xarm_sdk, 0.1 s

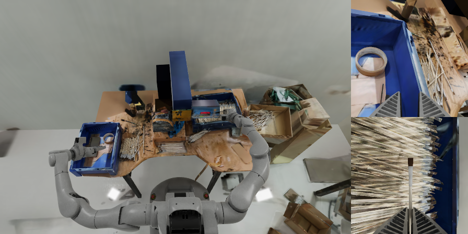R 815 -380 128, 74 11 -66, 66 6 75, 4. L 488 544 179, 53 -43 -73, -22 -90 38, 25. Camera -131 34 1445, 56 -1 -83, -2 -100 0
right.set_servo_cartesian([815.1, -380.3, 128.3, 131.3, -1.3, 97.0])
right.set_gripper_position(25)
left.set_servo_cartesian([487.8, 543.7, 179.1, 152.7, -34.6, 2.8])
left.set_gripper_position(176)

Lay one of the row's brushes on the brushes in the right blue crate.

right.set_servo_cartesian([820.3, -375.2, 125.0, 130.5, -2.0, 97.0])
right.set_gripper_position(0)
left.set_gripper_position(184)
